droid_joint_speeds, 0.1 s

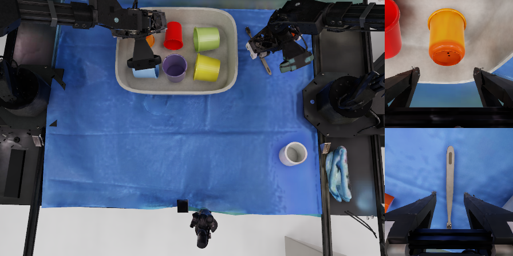R joints -36 -3 44 -1 51 -150, 152 -249 61, -1 -1 -100, -43 91 0, 35. L joints 19 10 23 33 57 79, 213 134 93, 47 10 -88, -20 98 0, 69. Camera -270 -28 896, 21 0 -98, 2 -100 0

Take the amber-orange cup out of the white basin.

[0.00, 0.26, 0.07, -0.02, -0.34, 0.00, 0.51, 0.00, 0.15, 0.07, 0.09, -0.19, -0.15, 0.01]
